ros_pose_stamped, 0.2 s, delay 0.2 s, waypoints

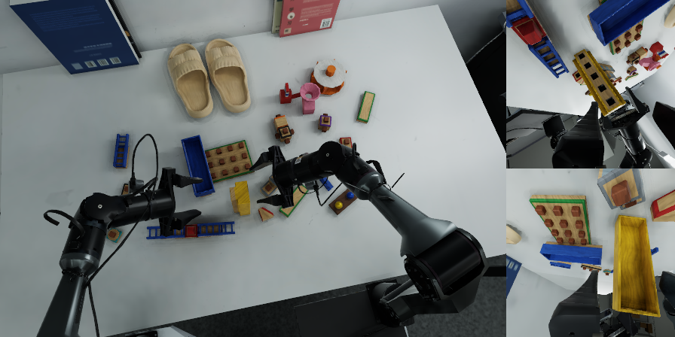R 315 -45 129, 6 68 -73, -99 -3 -10, 73. L 305 103 177, 17 -73 -67, 84 -25 48, 67. Camera 118 13 930, 29 -6 -96, -19 -98 0
right_pose: {position: {x: 0.3154, y: -0.0447, z: 0.1295}, orientation: {x: -0.679, y: 0.635, z: 0.229, w: 0.289}}
right_gripper: {position: 0.0731}
left_pose: {position: {x: 0.3046, y: 0.1034, z: 0.1774}, orientation: {x: 0.779, y: 0.476, z: -0.129, w: 0.387}}
left_gripper: {position: 0.0674}

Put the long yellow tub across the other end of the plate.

right_pose: {position: {x: 0.2996, y: -0.0343, z: 0.1233}, orientation: {x: -0.647, y: 0.660, z: 0.263, w: 0.278}}
right_gripper: {position: 0.0742}
left_pose: {position: {x: 0.3046, y: 0.1027, z: 0.1776}, orientation: {x: 0.778, y: 0.477, z: -0.127, w: 0.387}}
left_gripper: {position: 0.0683}
